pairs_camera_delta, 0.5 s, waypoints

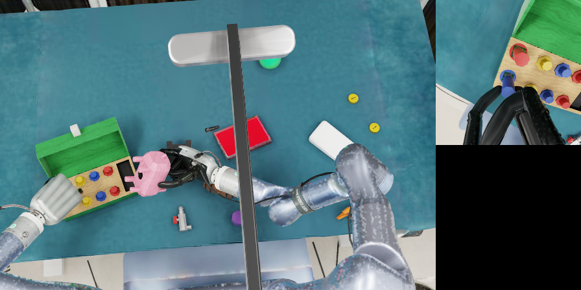R -139 69 1246, -89 19 -41, -43 -66 62, 60, tips -12 87 129, -24 136 147, -25 78 85, -39 80 71, -56 81 63. L -371 134 1298, 3 36 93, 74 -64 22, 17, tips 29 95 117, 53 114 139, 40 78 77, 54 79 64, 69 81 54. Camera 1331, 0 -35 -94

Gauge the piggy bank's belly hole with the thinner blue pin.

R: position x=+0 y=+0 z=+0 rotation rx=-0.1 ry=+0.0 rz=+0.0 grip=-46 thumb thumb_x=+0 thumb_y=+0 thumb_z=+1 index index_x=+0 index_y=-1 index_z=+0 | L: position x=-1 y=+3 z=+7 rotation rx=+0.2 ry=+0.0 rz=-0.1 grip=-17 thumb thumb_x=+0 thumb_y=+0 thumb_z=+0 index index_x=+0 index_y=+0 index_z=+0 middle middle_x=+0 middle_y=+0 middle_z=+0
